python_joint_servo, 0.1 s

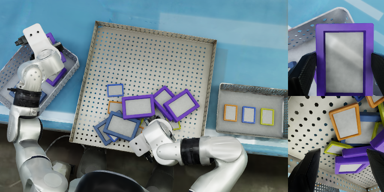R joints -87 -42 98 -39 -16 59 72, 225 -70 65, 21 -10 -97, 64 76 6, 61. L joints -46 46 -3 24 -94 51 73, 366 329 98, 41 44 -80, 68 -73 -6, 65. Camera 135 -35 966, 19 5 -98, 25 -97 0
right.servo_j([-1.518, -0.725, 1.717, -0.681, -0.275, 1.029, 1.251])
right.gripper.move(0.061)
left.servo_j([-0.794, 0.811, -0.048, 0.423, -1.645, 0.883, 1.272])
left.gripper.move(0.065)

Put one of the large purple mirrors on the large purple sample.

right.servo_j([-1.558, -0.682, 1.782, -0.694, -0.317, 0.978, 1.257])
right.gripper.move(0.059)
left.servo_j([-0.755, 0.746, 0.072, 0.450, -1.618, 0.809, 1.363])
left.gripper.move(0.051)
